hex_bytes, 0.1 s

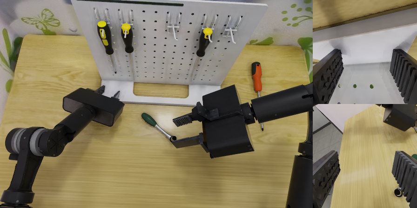R 62 468 78, -85 51 -17, 9 44 90, 53. L -137 642 234, 23 72 65, -94 0 33, 46. Camera 669, 2 96 29, 100 -2 0

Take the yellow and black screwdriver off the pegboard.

8207BB83884E8117E35368008008008008008006C8
